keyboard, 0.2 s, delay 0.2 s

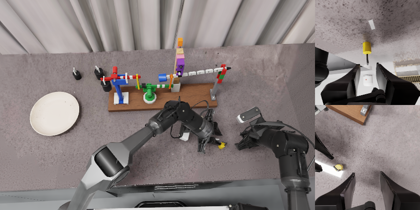R 313 727 264, -4 88 47, 88 -19 43, 42. L 218 774 255, 71 67 -20, 32 -5 95, 28. Camera 852, 0 89 45, 100 0 0

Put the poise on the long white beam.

L> x1
